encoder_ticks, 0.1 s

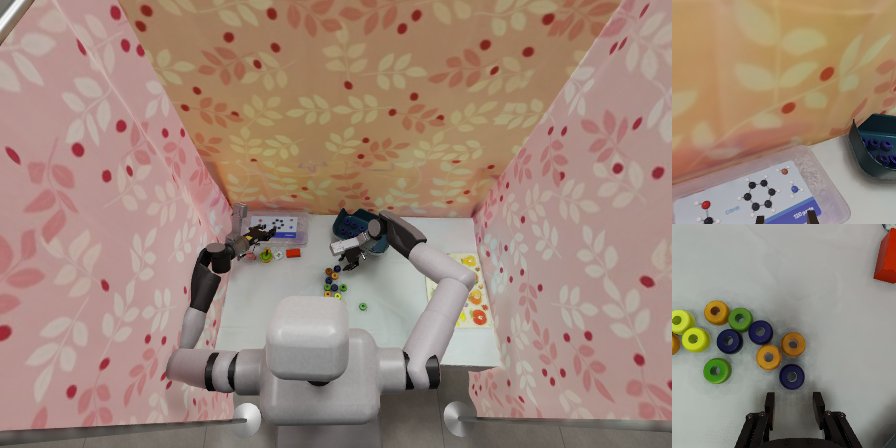R joints 74 34 -101 -69 30 2 61, 432 -70 41, -17 47 -86, 94 34 0, 36. L joints -13 48 17 -101 -57 43 -8, 532 217 149, 68 -47 -56, -43 -88 20, 41. Camera -90 -34 1338, 47 0 -88, -1 -100 0
2891,2436,900,1264,2385,2069,2745,36,1905,2591,2241,896,1398,2532,1963,41

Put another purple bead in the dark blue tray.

2886,2434,899,1266,2385,2066,2739,36,1905,2591,2241,896,1398,2532,1963,42
